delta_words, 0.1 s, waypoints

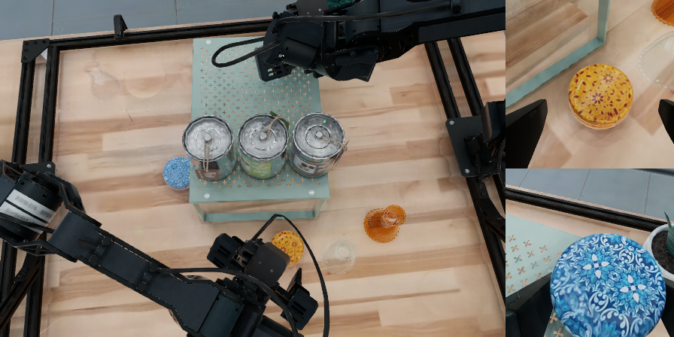R 71 600 453, -25 71 66, 93 0 36, 64. L 31 702 93, 44 70 57, 80 -1 -60, 79. Camera 775, -1 94 35, 100 2 0

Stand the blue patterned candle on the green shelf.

R down 7 tipaway 0 close 42 L right 18 down 46 away 22 tipaway 0 open 2
